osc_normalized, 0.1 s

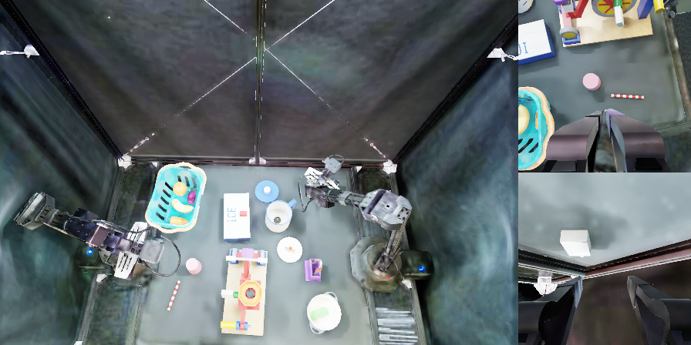R 348 -305 59, 57 -50 -65, 66 75 0, 47. L -50 297 305, -7 -39 -92, -98 19 0, 0. Camera -229 5 1247, 44 -1 -90, 2 -100 2

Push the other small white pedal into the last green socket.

[-0.049, 0.002, -0.016, 0.001, 0.003, 0.012, -0.56, 0.000, 0.000, 0.000, 0.000, 0.000, 0.000, 1.00]
